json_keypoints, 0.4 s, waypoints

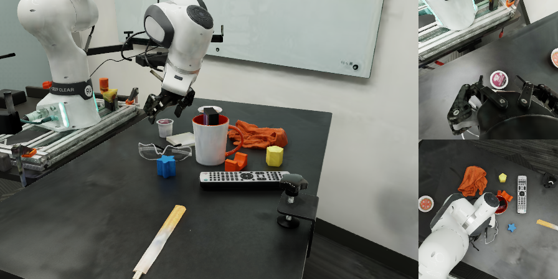R 312 5 54, -45 26 -86, 50 87 0, 88. Camera 756 -859 387, -30 87 -38, 94 33 0
{"arm": {"points": [365.9, -26.4, 157.2, 285.4, -42.1, 54.4, 339.2, 51.1, 54.3]}}

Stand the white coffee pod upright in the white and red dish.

{"arm": {"points": [362.7, -21.5, 142.7, 284.6, -36.9, 39.0, 335.9, 53.1, 38.7]}}
